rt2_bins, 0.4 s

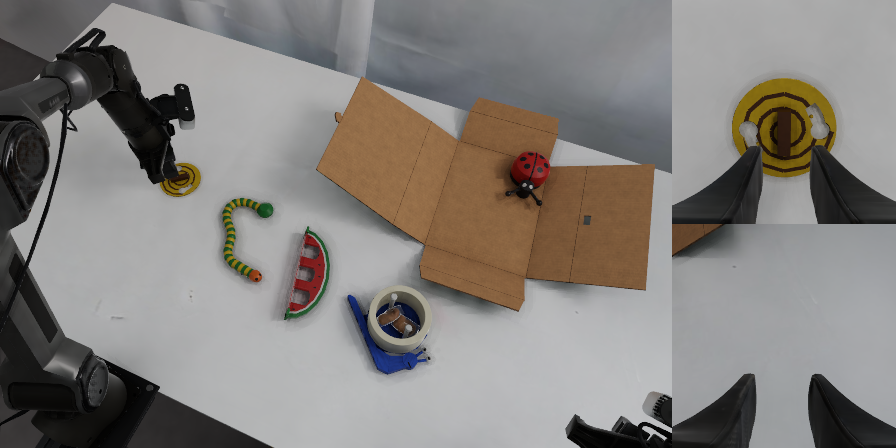R 218 -329 151, 64 -9 -77, -14 -99 0, 28. L 368 420 53, 7 -8 -99, -75 -66 0, 26. Camera 26 -50 732, 45 20 -87, 41 -91 0

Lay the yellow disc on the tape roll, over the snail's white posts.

0 128 128 128 128 128 128 187 128 127 108 128 128 128 188
